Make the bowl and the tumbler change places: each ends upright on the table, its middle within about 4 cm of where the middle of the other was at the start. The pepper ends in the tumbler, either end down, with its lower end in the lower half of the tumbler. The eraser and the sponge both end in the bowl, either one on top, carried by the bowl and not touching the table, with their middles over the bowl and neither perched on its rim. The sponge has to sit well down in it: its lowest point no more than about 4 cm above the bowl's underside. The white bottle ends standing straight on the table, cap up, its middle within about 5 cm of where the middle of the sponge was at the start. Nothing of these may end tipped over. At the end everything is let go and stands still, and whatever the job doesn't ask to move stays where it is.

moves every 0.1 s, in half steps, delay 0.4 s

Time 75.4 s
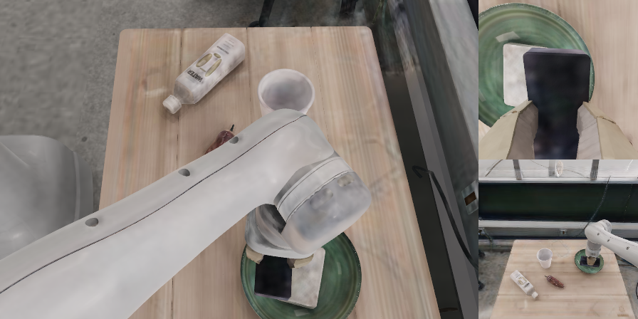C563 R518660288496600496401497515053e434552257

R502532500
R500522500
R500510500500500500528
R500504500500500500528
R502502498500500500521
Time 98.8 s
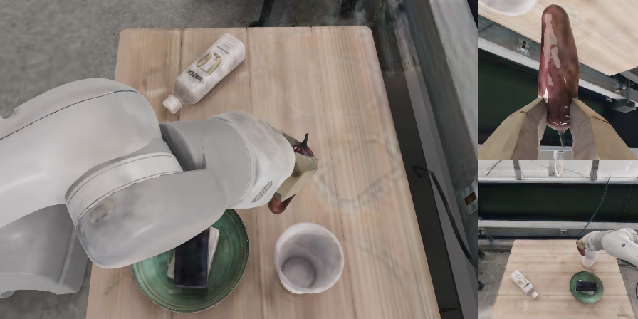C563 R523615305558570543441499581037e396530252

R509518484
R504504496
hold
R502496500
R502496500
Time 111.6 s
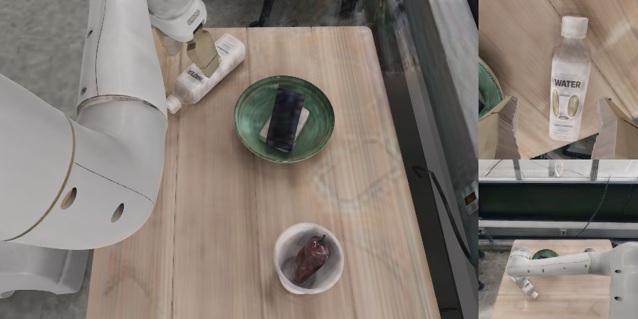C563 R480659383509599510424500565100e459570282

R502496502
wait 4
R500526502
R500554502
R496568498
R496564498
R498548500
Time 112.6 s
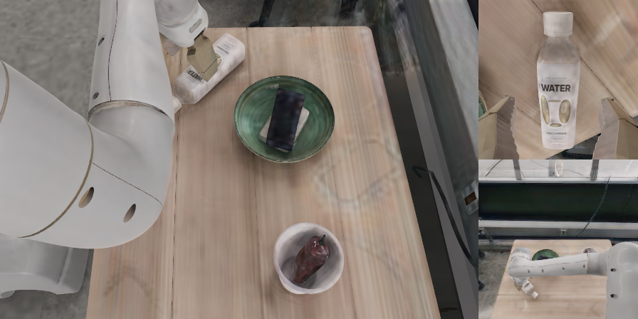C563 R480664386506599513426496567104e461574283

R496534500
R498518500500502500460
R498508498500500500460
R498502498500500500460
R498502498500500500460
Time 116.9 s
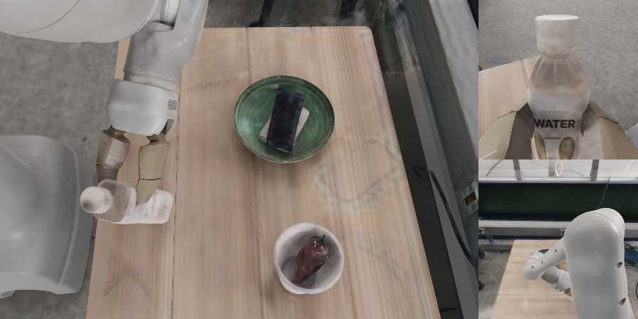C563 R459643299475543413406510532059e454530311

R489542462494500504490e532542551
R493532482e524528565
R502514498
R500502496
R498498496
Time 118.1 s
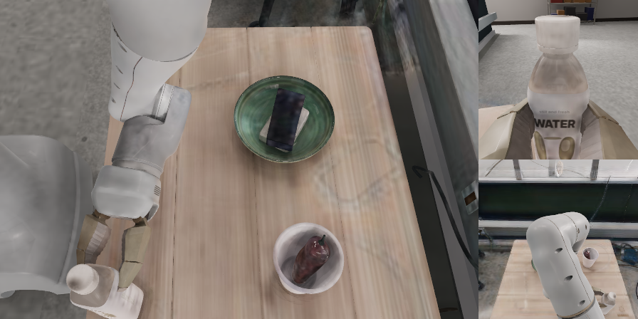C563 R453652274479514403403505522059e468544332

R500510500
R502510500e504506552
R502510502e501506566
R504506502
R502508500
R502510500e503510536
R502512502e502512544
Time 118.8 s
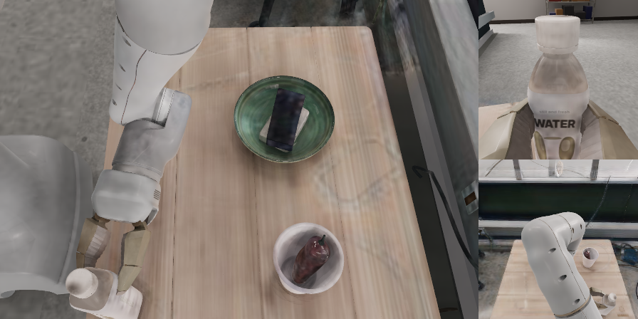C563 R453654273478514403403505523059e468546337

R500500500
R500500500500500500490
hold
hold
R502502502500500500540
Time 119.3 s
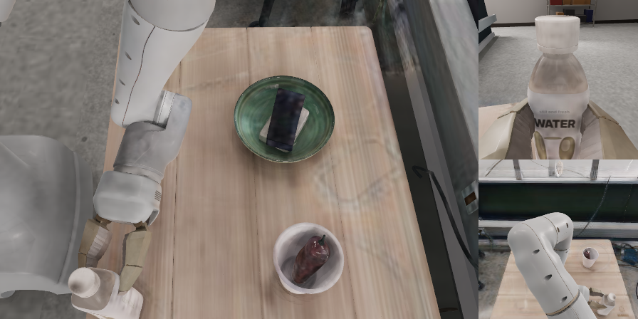C563 R453655273478512403403505522059e469548346

R502502502500500500540
R500500502500500500538
R500500500500500500519
R500500500500500500505
hold
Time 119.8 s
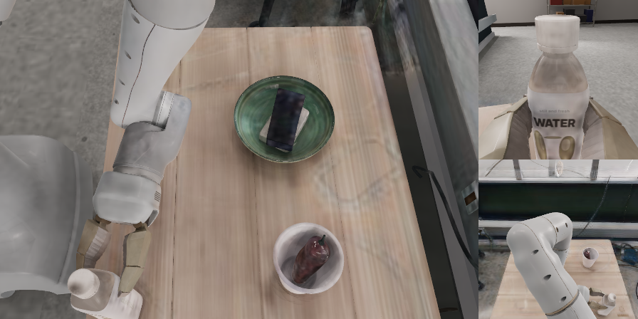C563 R453655273478512403403505522075e469548346

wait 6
R505486522
R508474544
R517456581
R520440605e452438562
R522442607e445440570
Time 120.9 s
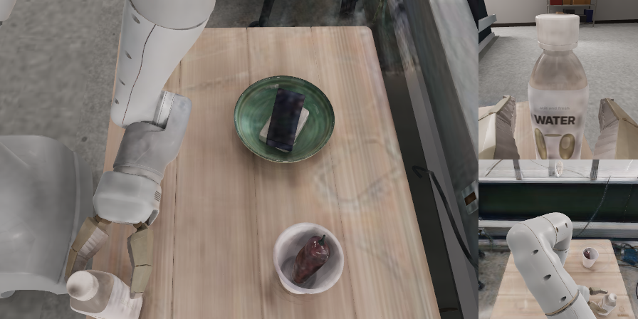C563 R453655273478512403403505523103e468547347

R522446597
R517458573
R512470556e464472545
R505484528e476484539
R504494510
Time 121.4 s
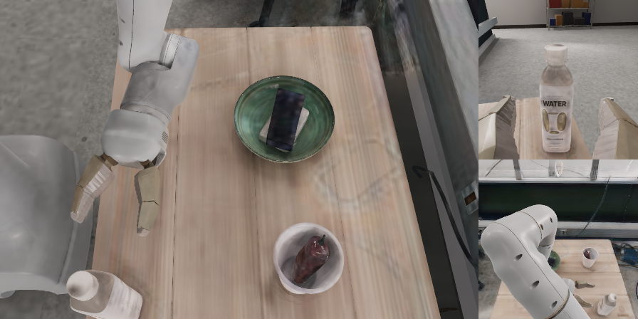C563 R456642294478512403403504523103e460536357

hold
hold
hold
hold
hold
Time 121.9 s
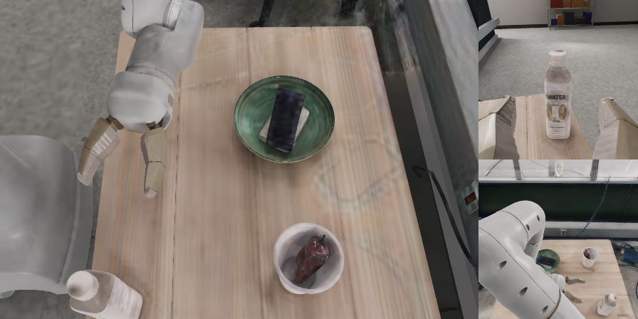C563 R458637304478512403403505522103e454531364

hold
hold
hold
hold
hold
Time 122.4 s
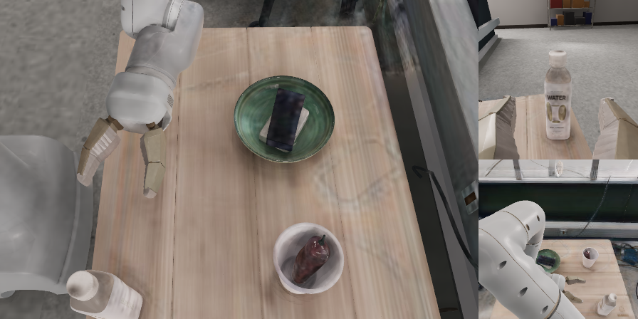C563 R458637304478512403403505522103e454531364

hold
hold
hold
hold
hold
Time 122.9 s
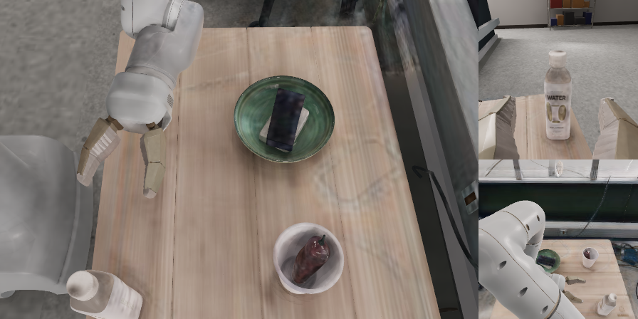C563 R458637304478512403403505522103e454531364

done
